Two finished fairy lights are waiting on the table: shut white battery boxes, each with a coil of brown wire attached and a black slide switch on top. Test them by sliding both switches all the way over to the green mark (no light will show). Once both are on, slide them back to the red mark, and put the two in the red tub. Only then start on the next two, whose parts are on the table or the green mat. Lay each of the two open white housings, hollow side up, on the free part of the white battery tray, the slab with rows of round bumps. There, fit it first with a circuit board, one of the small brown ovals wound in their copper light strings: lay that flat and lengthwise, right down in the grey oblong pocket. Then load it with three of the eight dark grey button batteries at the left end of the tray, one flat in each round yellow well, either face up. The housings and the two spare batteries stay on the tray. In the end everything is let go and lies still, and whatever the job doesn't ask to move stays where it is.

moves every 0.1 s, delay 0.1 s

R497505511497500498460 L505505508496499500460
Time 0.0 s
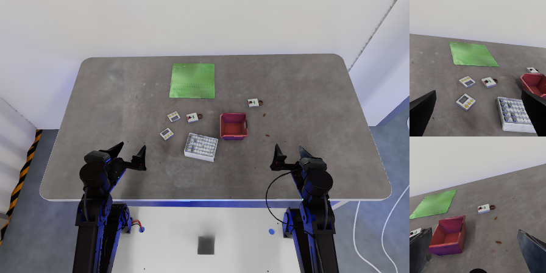C561 R562688347486520597594532507091 L433687348533523591593476472090

R495511522494500497460 L511511517493499501460
R492519542488500494460 L519520533485496502460
R489523557484499491460 L525524544480494503460
R486523565482498489472 L529528551476492504471
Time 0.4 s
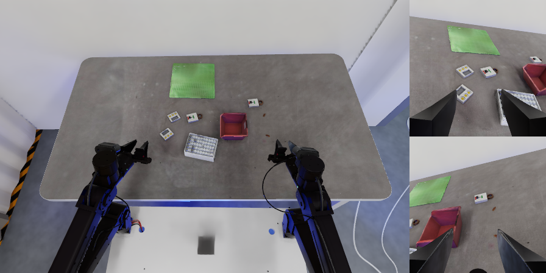C561 R560696357486535593596529504039 L439693356532539586594475476039

R486521567483497489487 L530528553476491504486
R486524568482496489500 L531529553475491504500
R485527567480496489500 L532531551475491504500
R485530565479495489500 L532534549474490505500
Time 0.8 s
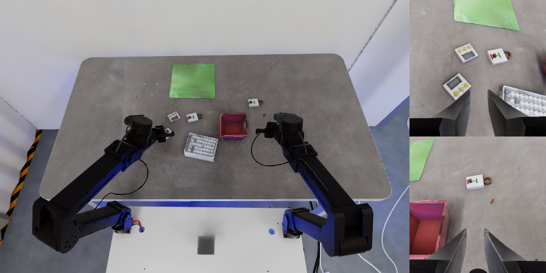C561 R555706383489560579598517501019 L452704376521567571597477494019

R485532563478495489500 L531536548473490506500
R486535562476494489500 L530537546473490508500
R486536560475494489500 L529538544473489509500
R488534552477494491500 L525536536475490509500
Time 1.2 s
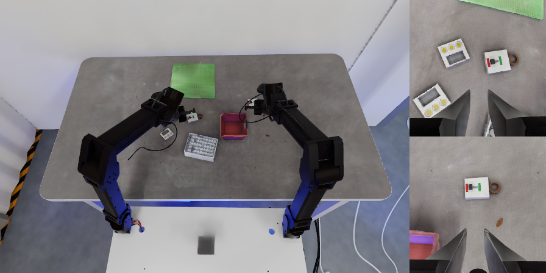C561 R550717410493580559600507504019 L466716396508588548598485512019

R490533543479494492500 L520533529477491509500
R493526528484496494500 L512525517483494507500
R495522515488497496500 L507521508488496506500
R497514504492498497500 L502513500492498504500
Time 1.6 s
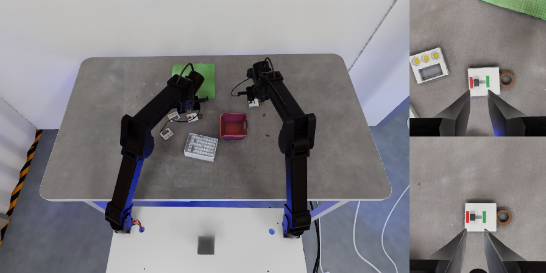C561 R547726427496591541600501508019 L475725409497596528597497523019

R499509500496499498500 L500510497495499503500
R500507498497499499500 L498508495497500502500
R500506499 L499507497
R499507499 L500507498
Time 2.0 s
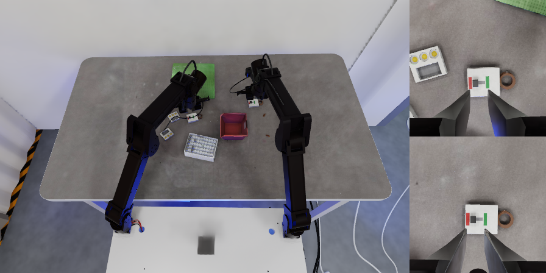C561 R547727427497593537600500509019 L475726409494597523597500524019

R499508499 L500504499
R499506499 L500504499
R499502500 L500504499
L499504499
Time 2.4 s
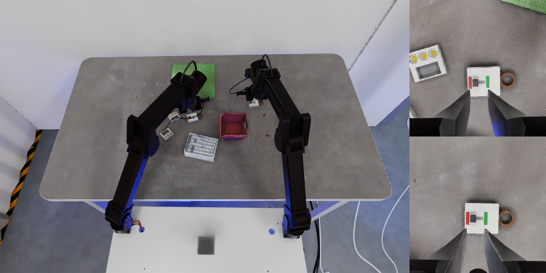C561 R547728427497593536600500509019 L475727409494597523597500524019

L499502499
hold
hold
hold
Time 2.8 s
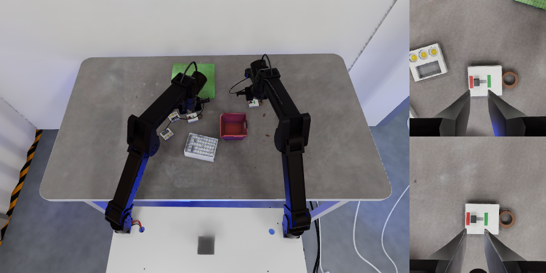C561 R547728427497593536600500509019 L475728408494597522597501524019

hold
R499509501 L499509500
R498517503 L499518499500498500500
R498522505 L499520501
R498521506 L499516504501497499500
R499515506 L499511504
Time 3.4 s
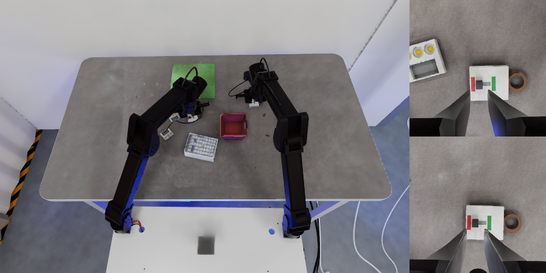C561 R546734428497594535600500510019 L475734408493597521597502525019

R499510505 L498510503
R500507503 L499508502
R500504503 L499506502
R500502502 L499504501
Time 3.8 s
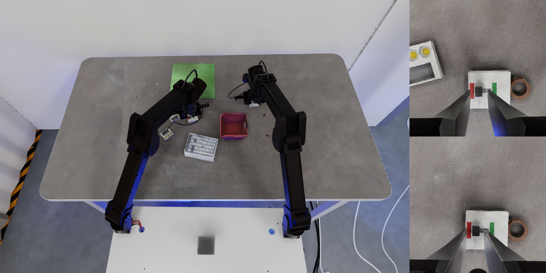C561 R546738429497594535600500510019 L475737409493597522596501527019

L499502501
hold
hold
hold
hold
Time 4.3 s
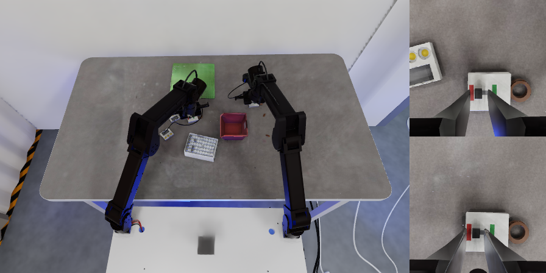C561 R546738430497593535600500510019 L474737409493597522596501527019

hold
hold
hold
R500499501500500500481 L500501499500500500482
R500500501500500500481 L500501500500500500482
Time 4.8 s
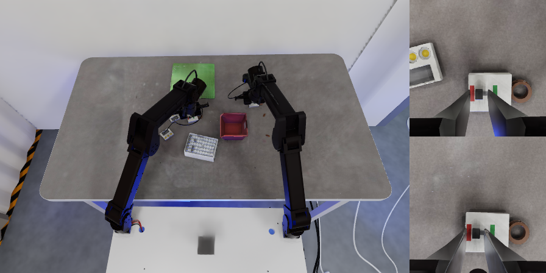C561 R546738430497593535600500510013 L474738409493597522596501527013

R500500500500500500493 L500500500500500500492
R500500500500500500494 L500500500500500500494
R500500500500500500494 L500500500500500500494
L500500500500500500494
R500503500 L500502500
R500505500 L500504500
R501505500 L501504500
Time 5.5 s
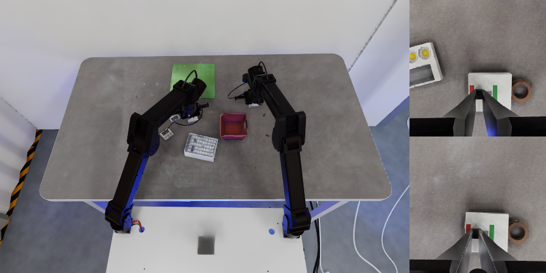C561 R546738430497593536600500510007 L474738409493597522596501527007

R501504500 L502504500
R504504500 L504504501
R506504501 L506503502
R508504501 L507504502
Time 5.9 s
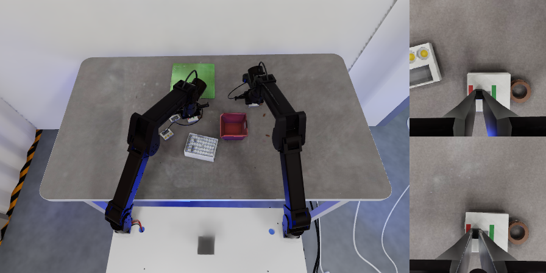C561 R546738430497593536600500510007 L475738409493597523596500527007

R510504501 L507504501
R510504501 L507504501
R509504501 L507504501
R505504500 L506504500
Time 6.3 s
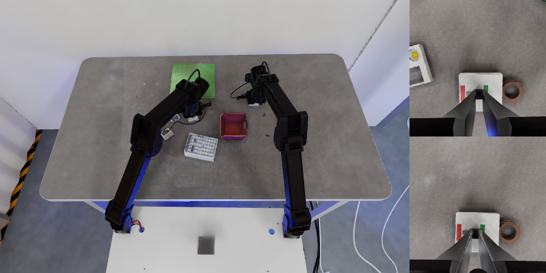C561 R548738430496593536600500510007 L477738410493597523596501527007

R504504499 L504504498
R504504499 L503504498
R504504499 L502504497
R504504499 L502504497
R504504499 L503504498
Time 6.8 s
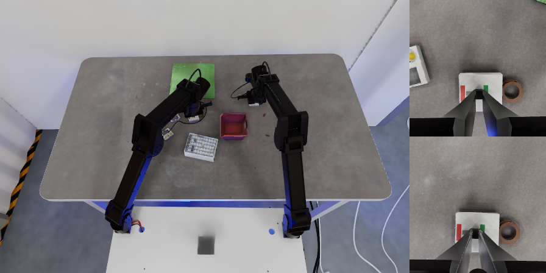C561 R548738431496593537599500510007 L478738411493597523596501527007

R504504499 L502504498
R504504499 L502504497
R504504499 L502504498
R504504499 L502503498
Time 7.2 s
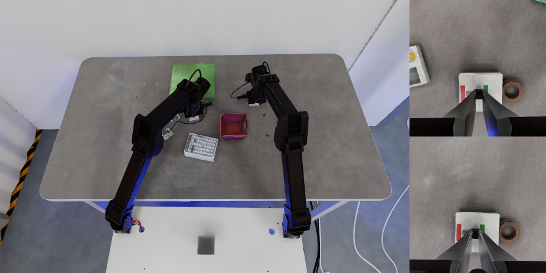C561 R548738431496593537599500511007 L478738411492597523596501527007

R504504499 L502503498
R500504498 L498503497
R496504498 L494503496
R493504498 L491503495
R492504497 L489503495
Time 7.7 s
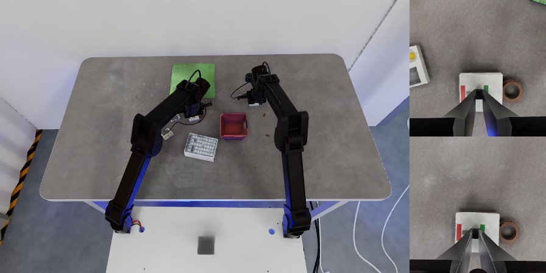C561 R548738431496593537599500510007 L477738411493597525596500527007

R488504497 L489503494
R486504497 L489503494
R490504497 L491503495
R495504498 L492503495
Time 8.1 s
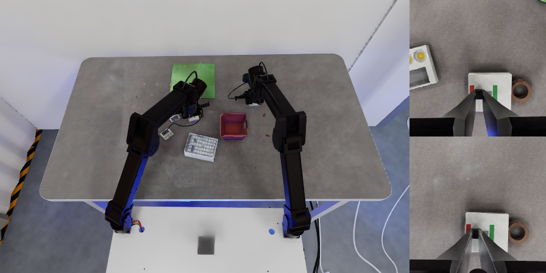C561 R546738430497593537599499510007 L475738410495597525596498527007

R496504498 L493503496498501502493
R496504498 L493503496497501502493
R496504498 L493503496497500503493
R496504498 L493503496497500503493
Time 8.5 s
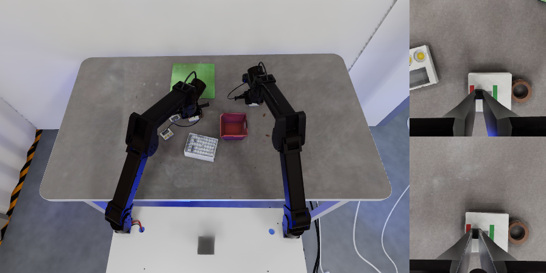C561 R546738430498593537600498510007 L475738410495597525596498527007

R496504498 L492503496498500503493
R496503498 L493503497
R496503498 L494503497
R496503498 L494503497
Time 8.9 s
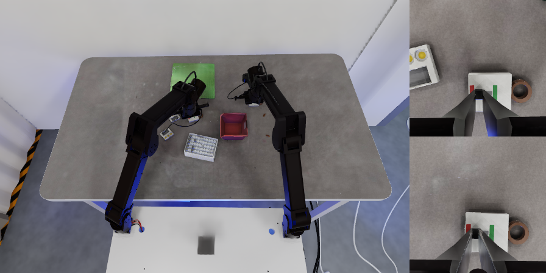C561 R546738430498593537600498509007 L475738410495597525596498527007

R496503498 L494503497
R496495498 L494503497498500502514
R496487498 L494503497498500502511
R496484497 L494495498498500502509
R497481499 L495487499
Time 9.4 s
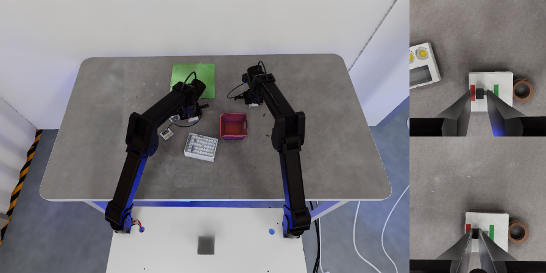C561 R545738429498594535600499510007 L474738409494597523596499527017

R495472495500500500494 L493478497
R491462489499501500494 L492470496
R482455473497503500494 L476465483501503499500
R476451461495504500494 L462463471500506498500
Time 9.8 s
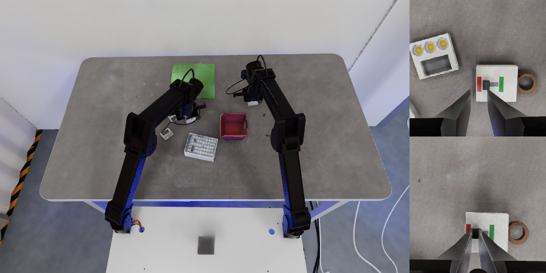C561 R543730426498595532600499509007 L469734404491598518596504526018

R470463450495504500494 L455466463499507497500
R468480444494505499494 L453469463499508496500
R468490443494506499494 L455471462499509496500
R468491445495506499494 L454471461498509496500
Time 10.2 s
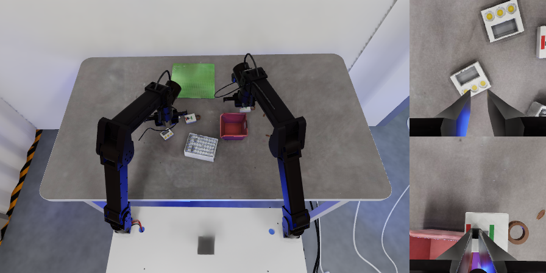C561 R530720408499597523600500506007 L450725388493599511598505519018

R473490453496506499494 L453471460498509497500
R477490460497505499494 L452472459498510497500
R486492472498504499494 L452473458498510497500
R492492480500503500494 L452473458498510496500
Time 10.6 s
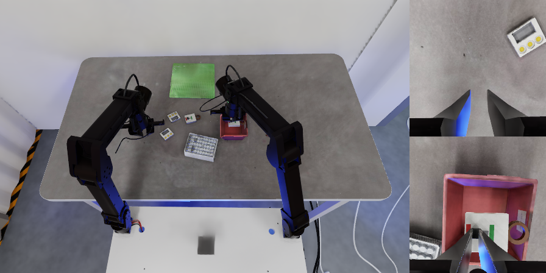C561 R518719390501599516600499501007 L430717372495600504599504510018

R498492491 L457476462498509497500
R501491498 L463478467499509497500
R501491502 L475483478501508497500
R501492502 L483486486502506498500
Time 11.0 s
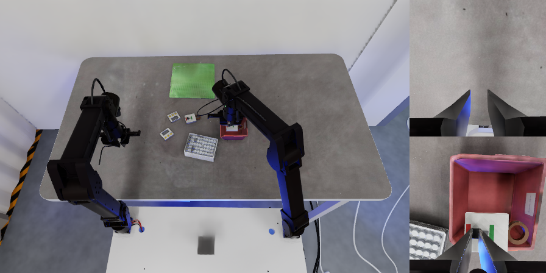C561 R517719386501599514600499499007 L412710357498600497600502502018

R501492502 L494490496503504498500
R501492501 L500492501504502499500
R501493501 L502493505505501499500
R501496501 L502493505505500499500
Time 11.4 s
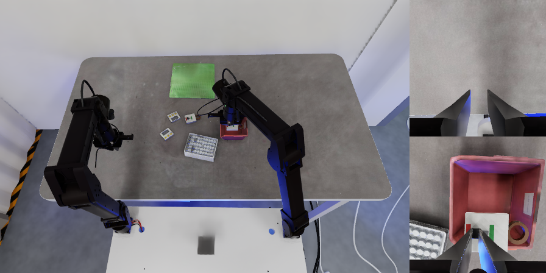C561 R517718387501599516600499499007 L409709353499600495600501498018

L502494506505500499500
L502494506505500499500
L501495505504500500500
L501497503
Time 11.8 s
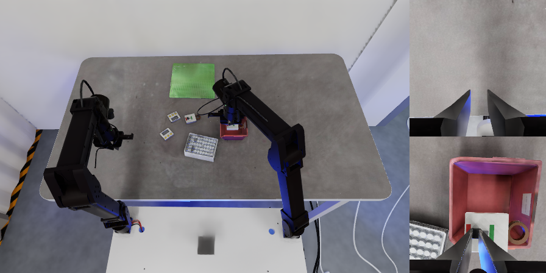C561 R517718387501599516600499499007 L409708354499600498600501498018

L501498502
hold
hold
hold
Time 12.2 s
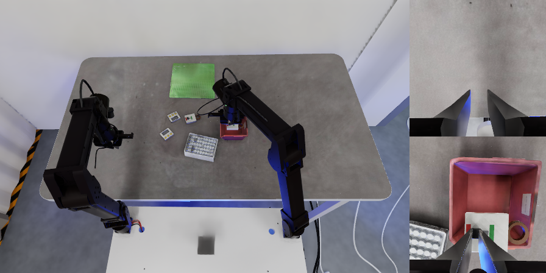C561 R517717387501599517600499499007 L409707355499600499600501498018

hold
R501511502
R502522503500501500494
R503535503
R502542504500502500494
R501538504
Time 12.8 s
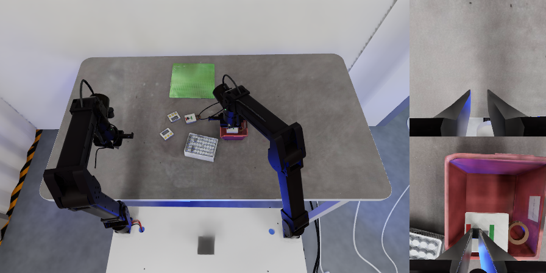C561 R518726387501599517600499498007 L409707355499600499600501498018

R500530503
R500520502
R500516502
R500513501
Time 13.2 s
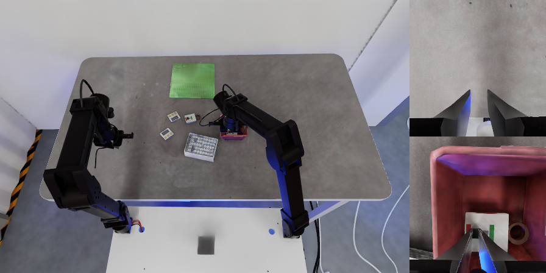C561 R518735388501599517600500497007 L409707355499600499600501498018

R500511500
R501506499499500499514
R501504499499500499506
R501504499
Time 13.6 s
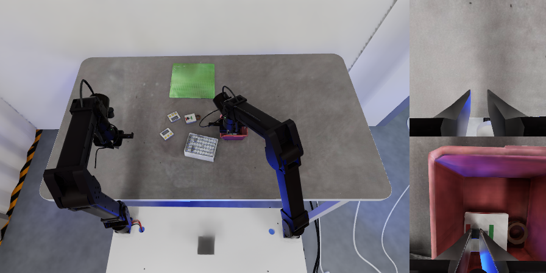C561 R518737388501598518600500497012 L409707355499600499600501498018

R500504499
R500504499
R501503499
R501503498
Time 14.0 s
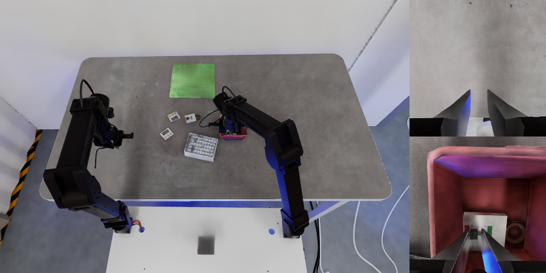C561 R518737388501598518600499497013 L409707355499600499600501498018

R501503499
R500502499
hold
hold
